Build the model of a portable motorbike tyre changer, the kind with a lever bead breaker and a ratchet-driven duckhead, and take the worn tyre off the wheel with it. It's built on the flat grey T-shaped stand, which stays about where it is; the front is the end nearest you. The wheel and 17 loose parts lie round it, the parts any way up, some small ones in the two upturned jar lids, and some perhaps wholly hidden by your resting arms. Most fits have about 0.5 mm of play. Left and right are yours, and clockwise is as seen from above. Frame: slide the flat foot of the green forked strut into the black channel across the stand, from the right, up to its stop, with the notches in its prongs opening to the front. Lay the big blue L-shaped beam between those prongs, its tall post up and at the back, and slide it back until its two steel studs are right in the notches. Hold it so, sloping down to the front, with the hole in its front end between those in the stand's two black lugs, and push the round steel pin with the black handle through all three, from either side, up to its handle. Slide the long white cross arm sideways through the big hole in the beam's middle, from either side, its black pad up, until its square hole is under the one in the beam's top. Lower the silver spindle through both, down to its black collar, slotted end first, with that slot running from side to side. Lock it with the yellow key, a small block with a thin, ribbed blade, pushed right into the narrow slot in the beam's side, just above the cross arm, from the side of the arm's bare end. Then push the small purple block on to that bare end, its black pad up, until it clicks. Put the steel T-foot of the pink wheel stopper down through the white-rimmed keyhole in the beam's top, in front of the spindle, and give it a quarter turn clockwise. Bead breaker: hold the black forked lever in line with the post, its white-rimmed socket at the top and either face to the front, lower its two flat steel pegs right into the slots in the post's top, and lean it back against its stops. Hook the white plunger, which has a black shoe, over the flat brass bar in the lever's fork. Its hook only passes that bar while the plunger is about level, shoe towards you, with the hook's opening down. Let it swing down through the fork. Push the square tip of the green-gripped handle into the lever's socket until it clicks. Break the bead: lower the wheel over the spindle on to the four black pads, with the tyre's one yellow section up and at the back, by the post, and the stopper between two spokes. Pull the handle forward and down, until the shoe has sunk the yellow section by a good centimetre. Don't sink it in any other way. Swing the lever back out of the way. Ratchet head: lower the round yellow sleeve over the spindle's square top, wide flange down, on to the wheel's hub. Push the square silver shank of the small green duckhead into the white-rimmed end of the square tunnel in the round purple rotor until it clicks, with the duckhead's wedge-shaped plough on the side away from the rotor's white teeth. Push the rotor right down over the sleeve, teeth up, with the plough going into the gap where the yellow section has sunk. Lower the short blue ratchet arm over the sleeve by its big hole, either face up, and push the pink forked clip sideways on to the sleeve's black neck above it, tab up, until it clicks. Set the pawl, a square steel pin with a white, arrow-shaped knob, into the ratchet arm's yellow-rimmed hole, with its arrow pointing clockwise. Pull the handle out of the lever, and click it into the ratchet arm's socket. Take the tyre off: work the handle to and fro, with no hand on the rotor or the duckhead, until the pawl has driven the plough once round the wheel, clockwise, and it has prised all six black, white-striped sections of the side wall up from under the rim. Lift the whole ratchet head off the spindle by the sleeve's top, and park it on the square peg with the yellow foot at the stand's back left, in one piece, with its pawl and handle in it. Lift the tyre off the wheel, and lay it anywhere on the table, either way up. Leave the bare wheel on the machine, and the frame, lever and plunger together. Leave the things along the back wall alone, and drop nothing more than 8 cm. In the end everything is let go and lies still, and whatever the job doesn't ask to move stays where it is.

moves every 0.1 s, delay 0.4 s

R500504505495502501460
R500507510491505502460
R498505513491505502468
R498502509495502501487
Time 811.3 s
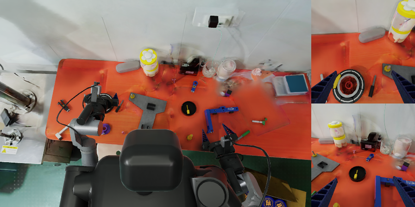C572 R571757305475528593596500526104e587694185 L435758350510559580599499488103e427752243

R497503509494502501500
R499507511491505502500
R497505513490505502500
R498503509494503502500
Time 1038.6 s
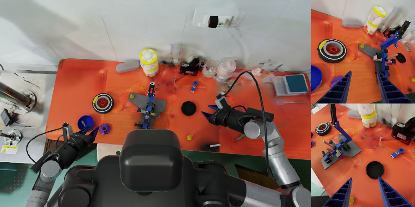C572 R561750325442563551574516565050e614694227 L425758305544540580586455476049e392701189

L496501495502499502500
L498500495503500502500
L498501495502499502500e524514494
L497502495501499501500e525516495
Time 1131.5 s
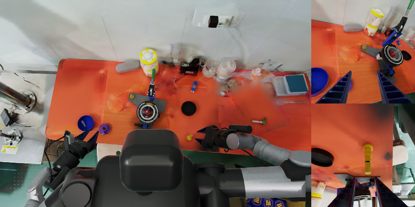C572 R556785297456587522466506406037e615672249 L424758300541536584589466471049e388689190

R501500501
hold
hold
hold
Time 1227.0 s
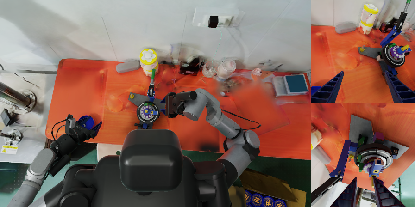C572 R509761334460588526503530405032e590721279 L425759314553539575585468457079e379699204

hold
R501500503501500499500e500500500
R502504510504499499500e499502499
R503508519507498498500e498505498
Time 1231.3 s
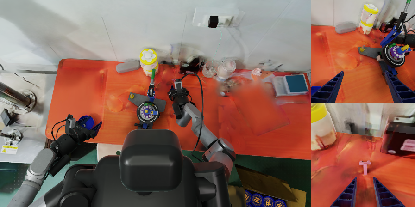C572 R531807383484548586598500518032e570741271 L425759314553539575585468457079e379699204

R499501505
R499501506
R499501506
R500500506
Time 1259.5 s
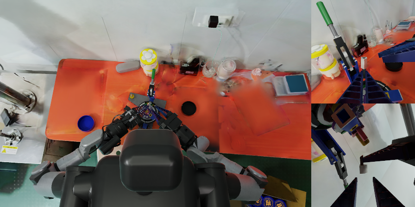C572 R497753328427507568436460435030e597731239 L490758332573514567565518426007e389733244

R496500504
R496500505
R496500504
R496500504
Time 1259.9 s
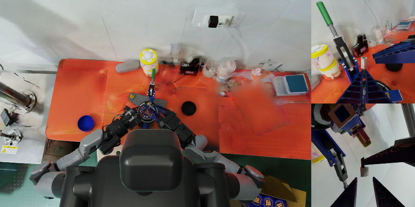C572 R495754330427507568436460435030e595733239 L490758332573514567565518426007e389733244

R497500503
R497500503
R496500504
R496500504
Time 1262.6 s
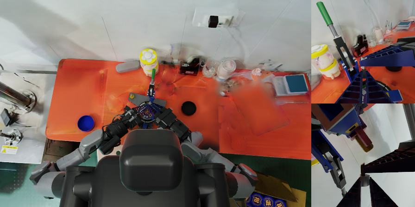C572 R491754334427507568436460435017e590737241 L490758332573514567565518426012e389733244

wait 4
L492499492500500500534
L484498485500500500534
L478499483499499500521
L477497484498499500505
L470497490495498499500
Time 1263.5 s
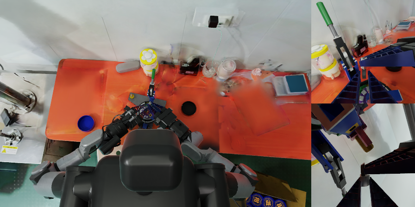C572 R491754334427507568436460435017e590737241 L490758332573514567565518426022e388733242

L465497495492496498500
L464496498491495499500
L465496498490495499500
L464496500491495499500
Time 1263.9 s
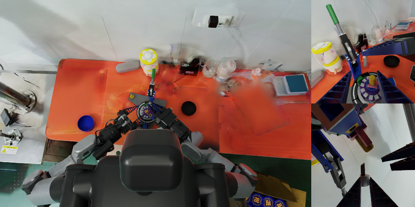C572 R491754334427507568436460435017e590737241 L481756326572515567566515426049e384728234

L463496500491495499500
L463496500490496499500
L464496501490496500500
L464496501490496500500
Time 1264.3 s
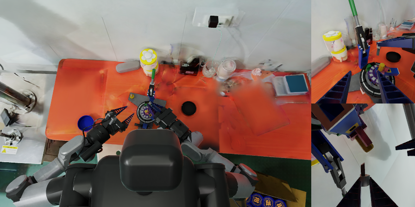C572 R491754334427507568436460435017e590737241 L467754325568522570571503430049e376716229

L465496501490497500500
L463497503490498502500
L465498504491498502500
L477499502494499502500
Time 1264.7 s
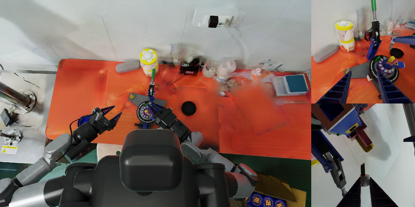C572 R491754334427507568436460435017e590737241 L452752325564530570575492435049e371701228

L481500501495499502500
L482500501494499501500
L482500502495499501500
L485500501496499501500
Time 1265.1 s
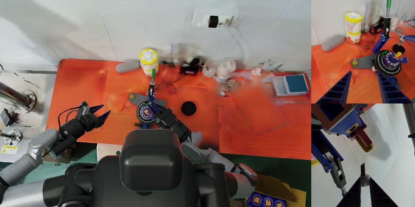C572 R491754334427507568436460435017e590737241 L439750326562539568577484439049e368685230

L487501501496499501500
L490501501497500501500
L492501500
L493501500498499501500
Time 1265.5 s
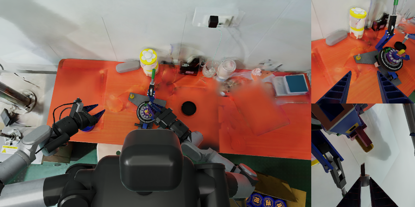C572 R491754334427507568436460435017e590737241 L433749327561545565578480441049e368677232

L493501500
L493500500498500501500
L493501500
L496501500
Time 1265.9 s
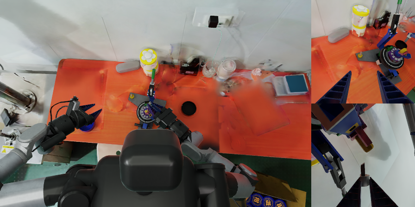C572 R491754334427507568436460435017e590737241 L429749327561547564578479441049e369674233

L498502500
hold
hold
hold
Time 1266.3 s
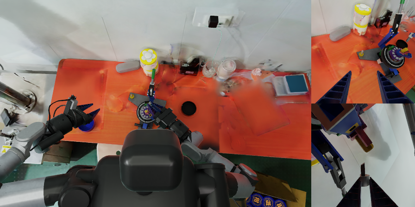C572 R491754334427507568436460435017e590737241 L427749328560549564579478443049e369672233

hold
R500503497506500496490
R500506494512501492490
R500511490513501490490
R501511489512502490490
R502512487511501490490
R502511487510501491490
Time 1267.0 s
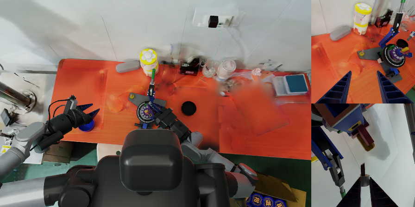C572 R491754334428505569434467433017e590737241 L426749328560549563579478443049e369672234

R502508491506501494490
R501507491505500495490
R500505490507500494490
R500508489507500494490
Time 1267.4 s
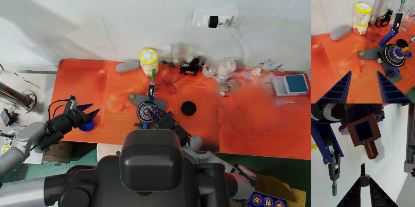C572 R491757330429502571429490430017e590737239 L426749328560549563579478443049e369672234

R500506491505500496490
R500505492504500497490
R500505492504500497490
R499506492504500496490
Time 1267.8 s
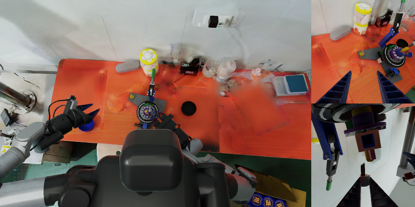C572 R492759326430500571429504430017e590737237 L426749328560549563579478443049e369672234

R499505493503500497490
R500504493503500497490
R500504493503500497490
R500504495
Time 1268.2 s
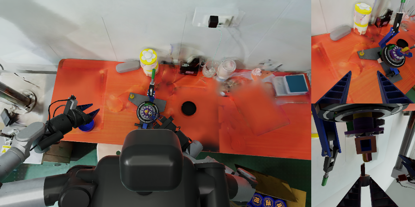C572 R492760323430498571429513430017e590737236 L426749328560549563579478443049e369672234

R500505497
R500506499
R500507499
R500506500
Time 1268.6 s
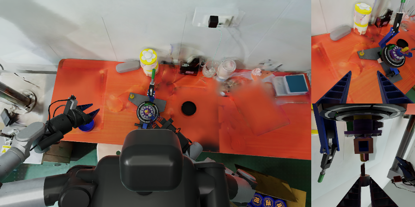C572 R491760321430497571430519431017e590737235 L426749328560549563579478443049e369672234

R499506500501499499490
R499506500
R500506500
R500506500
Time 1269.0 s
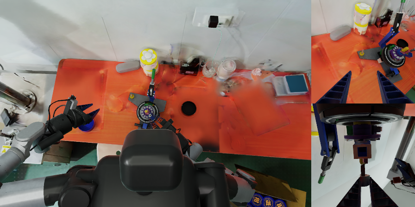C572 R492763321430498571430519431017e589738236 L426749328560549563579478443049e369672234

R500505500
R499503499
hold
hold
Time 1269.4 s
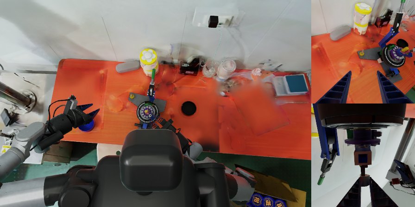C572 R492765321429498571430520431017e589738237 L426749328560549563579478443049e369672234

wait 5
R501501501501500502490
R502502502502500504490
R502503502501500503490
R501504502
R500504501
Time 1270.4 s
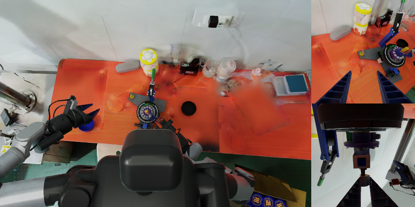C572 R492765321429497571430520431017e589738238 L426749328560549563579478443049e369672234

R500503501
R501502500
R501501500499500499490
R500502500497501497490
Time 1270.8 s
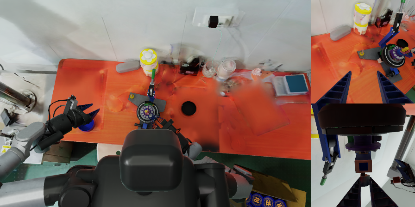C572 R492767322429494571430518431017e588739239 L426749328560549563579478443049e369672234

R500502501496501496490
R500502501494501495490
R501502502494502494490
R501502501494502494490
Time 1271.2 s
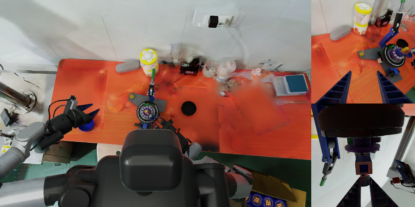C572 R492767322429495571430518431017e587739239 L426749328560549563579478443049e369672234

R500502502494502495490
R500502502494502495490
R501504501496501497490
R502505500
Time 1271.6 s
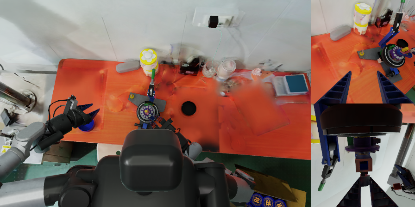C572 R491767322431505572430519431017e588738235 L426749328560549563579478443049e369672234

R502507501
R501509501
R500500500500500500490
R500500500
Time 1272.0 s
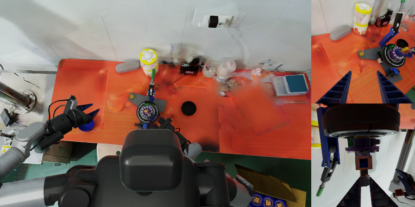C572 R491767323432512573430518431017e586739230 L426749328560549563579478443049e369672234

hold
hold
hold
R502499499501501501490
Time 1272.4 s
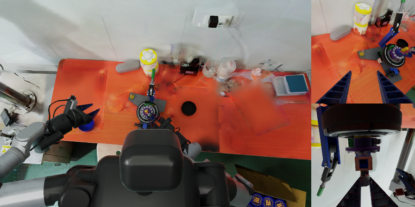C572 R491767323432511573430518431017e586739231 L426749328560549563579478443049e369672234

R502497498502501502490
R502498496503502503490
R503500496503502504490
R502501495502502504490
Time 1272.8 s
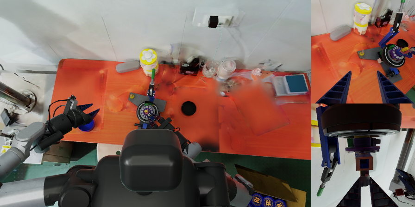C572 R491767324432511573429518432017e586739230 L426749328560549563579478443049e369672234

R501501497
hold
hold
hold
